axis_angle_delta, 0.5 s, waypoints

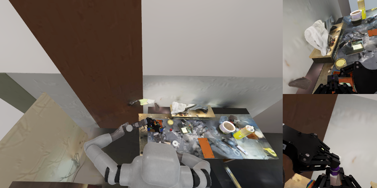R 462 -33 174, 94 28 20, 20 -93 32, 19. L 457 -23 200, 39 -90 -18, -88 -31 -34, 5. Camera -63 66 1197, 65 3 -76, 4 -100 -1

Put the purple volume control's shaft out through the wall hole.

right position: 0.0 0.0 0.0; rotation: -0.11 0.81 0.58 0.8; gripper: 0.0
left position: 0.0 0.0 0.1; rotation: -0.38 0.87 0.31 0.1; gripper: 2.2
